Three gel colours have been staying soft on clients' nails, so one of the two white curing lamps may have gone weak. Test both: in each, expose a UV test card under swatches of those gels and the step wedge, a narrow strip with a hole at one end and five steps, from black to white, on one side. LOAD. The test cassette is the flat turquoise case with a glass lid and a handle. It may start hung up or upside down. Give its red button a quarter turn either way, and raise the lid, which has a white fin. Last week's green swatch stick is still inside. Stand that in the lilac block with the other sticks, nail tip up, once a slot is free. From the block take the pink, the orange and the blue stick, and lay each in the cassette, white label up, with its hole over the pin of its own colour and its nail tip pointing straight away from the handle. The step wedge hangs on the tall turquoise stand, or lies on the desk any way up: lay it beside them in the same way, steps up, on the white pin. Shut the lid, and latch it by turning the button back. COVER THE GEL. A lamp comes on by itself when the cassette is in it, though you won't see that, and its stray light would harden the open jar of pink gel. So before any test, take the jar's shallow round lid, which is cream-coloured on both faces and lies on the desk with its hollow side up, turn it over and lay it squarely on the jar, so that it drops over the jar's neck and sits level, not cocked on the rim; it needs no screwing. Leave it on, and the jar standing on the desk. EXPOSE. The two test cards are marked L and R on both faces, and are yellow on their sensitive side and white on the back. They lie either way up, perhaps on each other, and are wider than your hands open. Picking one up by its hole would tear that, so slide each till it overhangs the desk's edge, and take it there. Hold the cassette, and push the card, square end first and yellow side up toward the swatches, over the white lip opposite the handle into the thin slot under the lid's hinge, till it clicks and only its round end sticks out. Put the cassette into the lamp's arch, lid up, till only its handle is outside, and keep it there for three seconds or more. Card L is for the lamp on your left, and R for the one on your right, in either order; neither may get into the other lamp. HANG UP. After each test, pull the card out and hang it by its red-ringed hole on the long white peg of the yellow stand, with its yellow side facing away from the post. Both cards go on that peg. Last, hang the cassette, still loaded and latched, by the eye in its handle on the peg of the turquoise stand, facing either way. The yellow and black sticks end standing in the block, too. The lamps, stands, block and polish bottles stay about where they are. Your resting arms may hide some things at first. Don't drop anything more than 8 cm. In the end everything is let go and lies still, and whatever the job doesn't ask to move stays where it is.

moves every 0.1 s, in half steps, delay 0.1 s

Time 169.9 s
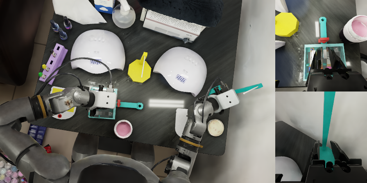C579 R610695278585534540542500409029e554678216 L502708268564577496492501400019e436653253

R490500497
R488500497
R488500497
R487500496
R488500497
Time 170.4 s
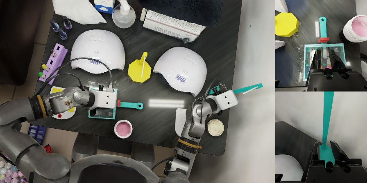C579 R608695277585534540542500409029e553679214 L502708268564577496492501400019e436653253

R490500497
R494500498
R496502499
R496504499
R496504499
